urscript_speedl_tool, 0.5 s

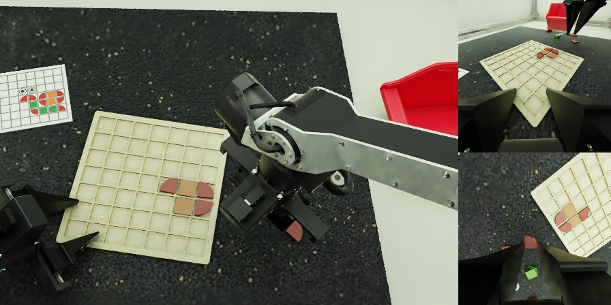R 106 639 234, -3 100 3, -70 -4 71, 23. L -141 676 222, 64 58 50, 59 5 -80, 54. Camera 691, 9 89 44, 100 -10 0

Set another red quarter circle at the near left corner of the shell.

speedl(in_tool([0.063, 0.098, 0.007, -0.05, 0.00, -0.42]), a=5) # right
rq_move(208) # right
speedl(in_tool([0.000, 0.000, 0.000, 0.00, 0.01, 0.00]), a=5) # left
rq_move(103) # left
